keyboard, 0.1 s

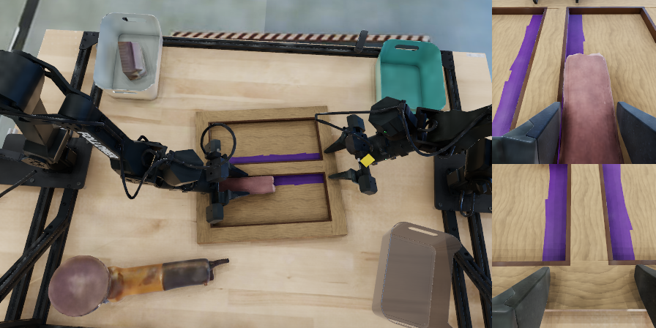R 207 761 293, -71 70 -5, -6 0 100, 57. L 2 757 242, 87 49 5, 6 0 -100, 38. Camera 795, 1 93 36, 100 -1 0

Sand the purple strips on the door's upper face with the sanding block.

R> x1 L> a1 x38
